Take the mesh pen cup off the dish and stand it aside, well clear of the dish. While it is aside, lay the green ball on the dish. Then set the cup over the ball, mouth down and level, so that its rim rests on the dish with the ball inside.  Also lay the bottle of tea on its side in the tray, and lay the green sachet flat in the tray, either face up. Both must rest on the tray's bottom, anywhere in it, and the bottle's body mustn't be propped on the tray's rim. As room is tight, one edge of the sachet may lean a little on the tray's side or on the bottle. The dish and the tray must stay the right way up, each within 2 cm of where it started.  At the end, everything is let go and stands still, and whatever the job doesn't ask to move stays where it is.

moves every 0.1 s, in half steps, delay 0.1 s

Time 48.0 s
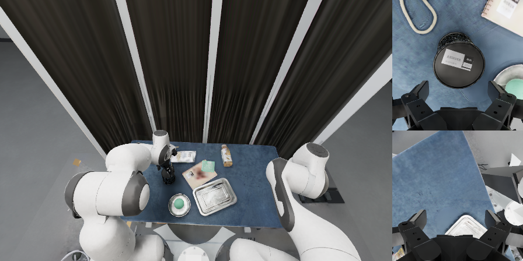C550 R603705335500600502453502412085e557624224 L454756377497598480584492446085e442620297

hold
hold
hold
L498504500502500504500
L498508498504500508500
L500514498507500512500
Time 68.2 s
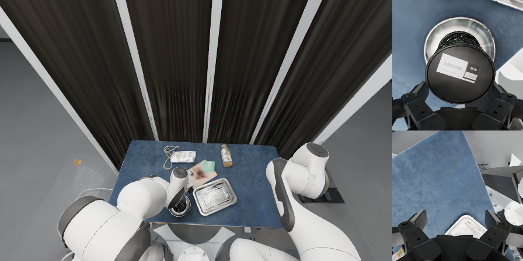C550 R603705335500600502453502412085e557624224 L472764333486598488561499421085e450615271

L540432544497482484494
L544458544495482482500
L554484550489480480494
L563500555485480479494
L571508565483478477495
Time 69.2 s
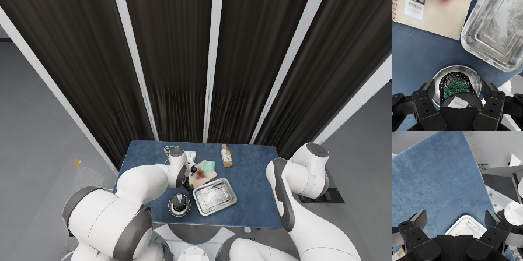C550 R603705335501600502453502412085e557624224 L488756353510598484577482439066e449616281

L576518591489474472495
L576518591489474474494
L578516593491474474494
L578516593491474472500
L580516592491474472494
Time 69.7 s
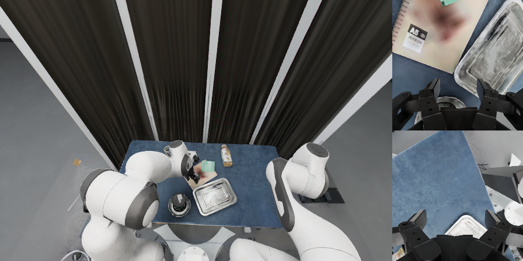C550 R603705335501600502453502412085e557624224 L499758367527595483583468455054e450620296

L580516594491476472494
L580514594493476472495
L582514594493476472494
L584514594493476472494
L584512594493476472494
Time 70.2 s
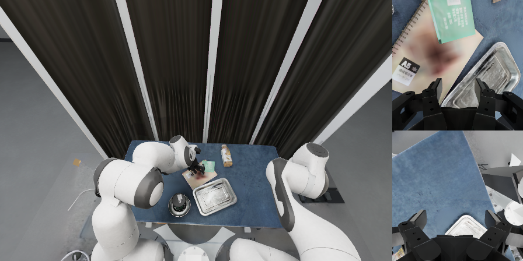C550 R603705335501600502453502412085e557624224 L510761381542589486585455471045e451627309

L586512594493474470494
L582512590493472470494
L574510579493474472495
L563516567495482476500
L555520556497488482500
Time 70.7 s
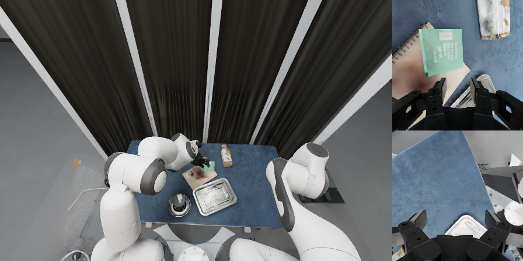C550 R603705335501600502453502412085e557624224 L521763395556582491581443487036e451634320

L546520548499492486500
L542516538499496488500
L535514528500498490500
L531512523502500490500
L527512521502500492500
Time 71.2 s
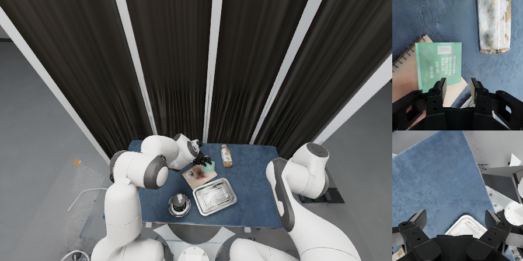C550 R603705335501600502453502412085e557624224 L525768400560580492579439492036e451640326

L527512519502500492500
L525514517502500492500
L525512517502502494500
L525506515502502494500
L525500515504502494500
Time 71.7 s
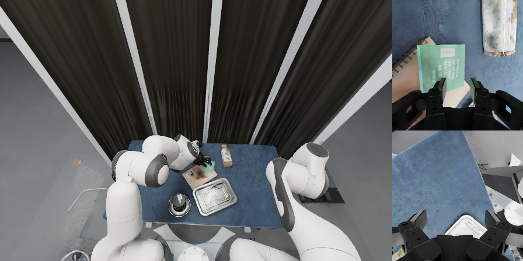C550 R603705335501600502453502412085e557624224 L525771400561579492579439493036e451642328

L525496515504502494500
L525496515504502494500
L523494513502502494500
L521496511
L514498507
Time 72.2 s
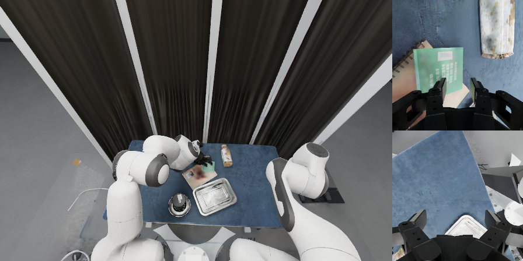C550 R603705335501600502453502412085e557624224 L527771402562578493578438492036e452643329

L508500504
L504500500
hold
L500498496
L500498496
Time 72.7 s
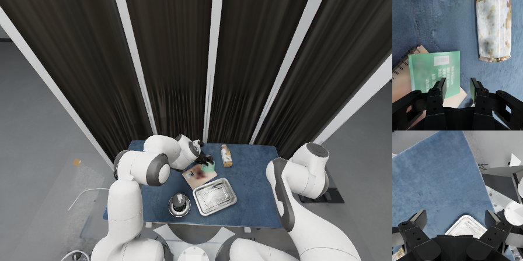C550 R604705335501600502453502412085e557624224 L528771403563578493577437491036e452644330

L498498496
L498498496
L496498498
L496498498
L496498498
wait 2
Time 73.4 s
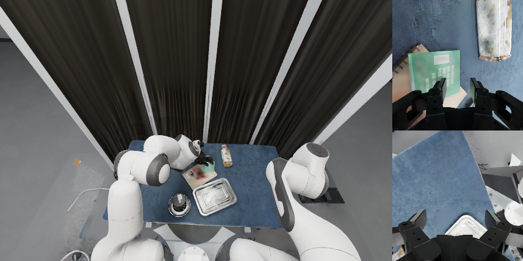C550 R604705335501600502453502412085e557624224 L528771402563577492577437491036e452644330

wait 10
L500510498
L500520498
L500528498
L500538498
L500534500
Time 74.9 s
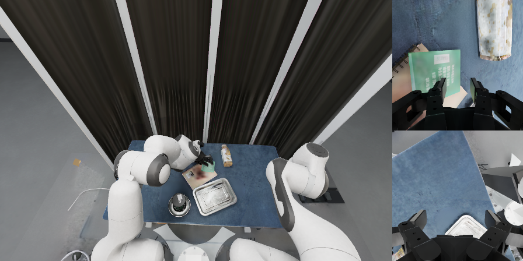C550 R604705335501600502453502412085e557624224 L528772402563577492577437491036e452644330

L500530504
L502522506
L502516508
L504514510
L504514510
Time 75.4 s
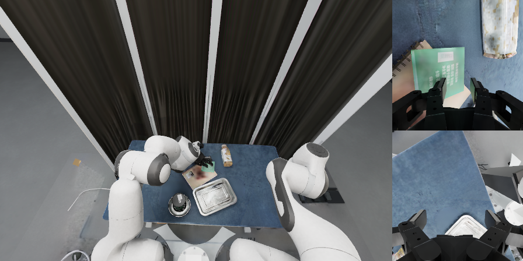C550 R604705335501600502453502412085e557624224 L528774401563577491577437491036e452645330

L490514506
L476512503
L462508496
L446506490
L433506483
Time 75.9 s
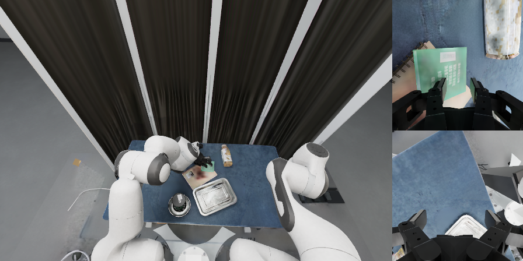C550 R604705335501600502453502412085e557624224 L526775402563577492577436491036e452646331

L427504475
L425500469
L426496465
L430492461
L432490459
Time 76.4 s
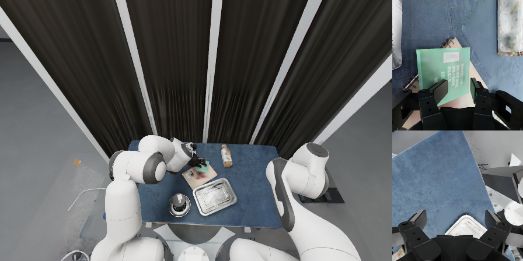C550 R604705335501600502453502412085e557624224 L516777401563577494577437491036e447644330

L432490459
L430490457
L430492457
L428494457
L432494457
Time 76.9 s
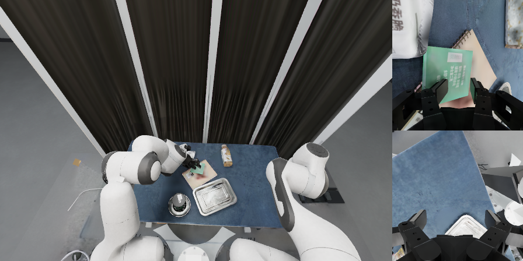C550 R604705335501600502453502412085e557624224 L506776398563578494577437491036e443641328

L434494459
L450494464
L466494468
L479494473
L487494475
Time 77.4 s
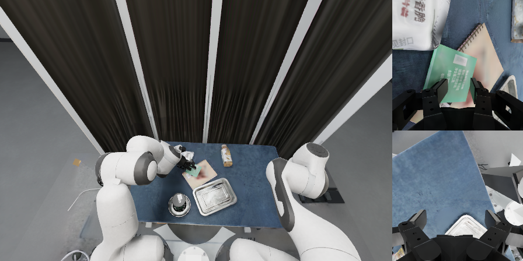C550 R604705335501600502453502412085e557624224 L498776396563578494577437491036e441639326

L487496475
L487496475
L489480478
L493466484
L490446498
